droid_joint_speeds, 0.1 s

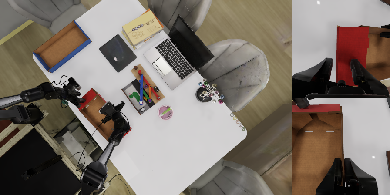R joints 22 127 -95 49 53 -94, 389 22 39, -5 66 -75, 100 7 -1, 3. L joints -16 94 -53 -19 41 -9, 298 167 72, 25 -28 -93, 3 -96 29, 35. Camera 533 -142 1063, 6 7 -100, 77 -64 0

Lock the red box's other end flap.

[0.01, 0.01, -0.03, -0.01, 0.03, -0.02, 1.00, 0.20, 0.02, 0.18, -0.82, -0.10, 0.71, 0.60]
